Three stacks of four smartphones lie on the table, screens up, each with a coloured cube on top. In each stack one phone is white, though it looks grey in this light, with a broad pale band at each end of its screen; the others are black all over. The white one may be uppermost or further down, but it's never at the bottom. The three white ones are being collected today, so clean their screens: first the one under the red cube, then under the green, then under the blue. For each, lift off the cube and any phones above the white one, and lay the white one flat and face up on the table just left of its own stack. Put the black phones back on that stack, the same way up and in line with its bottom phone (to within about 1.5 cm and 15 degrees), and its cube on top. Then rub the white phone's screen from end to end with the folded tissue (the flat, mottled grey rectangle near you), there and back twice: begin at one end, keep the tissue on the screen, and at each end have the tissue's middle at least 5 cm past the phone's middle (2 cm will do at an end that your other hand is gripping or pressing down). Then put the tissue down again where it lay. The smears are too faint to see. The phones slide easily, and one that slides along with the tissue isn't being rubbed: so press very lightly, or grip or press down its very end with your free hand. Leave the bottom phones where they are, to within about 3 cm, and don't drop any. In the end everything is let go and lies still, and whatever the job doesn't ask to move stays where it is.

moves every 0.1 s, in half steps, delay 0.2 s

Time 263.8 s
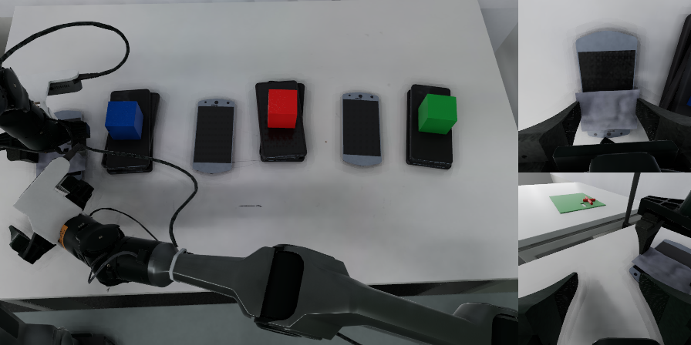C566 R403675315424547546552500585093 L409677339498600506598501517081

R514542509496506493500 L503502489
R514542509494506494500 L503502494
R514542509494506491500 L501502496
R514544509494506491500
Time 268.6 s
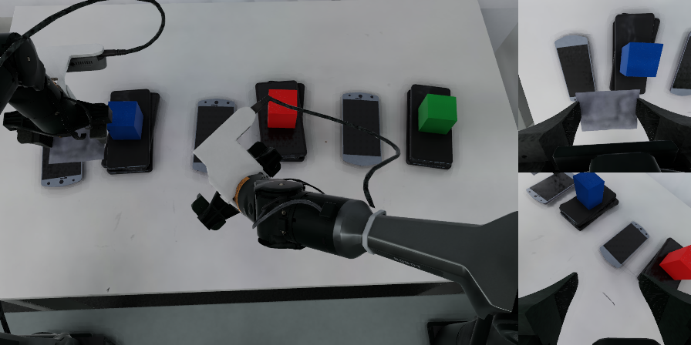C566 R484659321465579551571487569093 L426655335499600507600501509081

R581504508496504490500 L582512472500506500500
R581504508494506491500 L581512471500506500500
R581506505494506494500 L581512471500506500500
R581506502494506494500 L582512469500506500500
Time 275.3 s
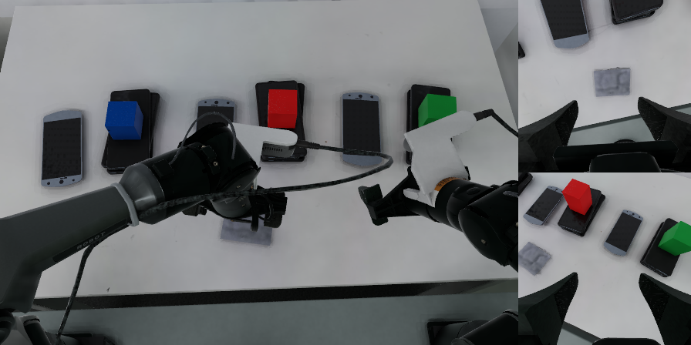C566 R546653317478582552592500540093 L488658306500600508599501485093

hold
hold
hold
hold
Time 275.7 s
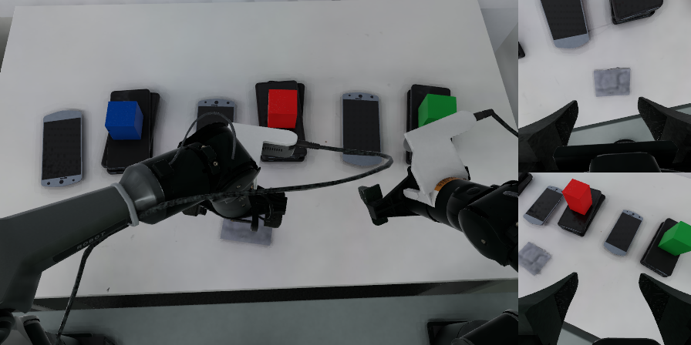C566 R546653317478582552592500540093 L488658306500600508599501485093

done
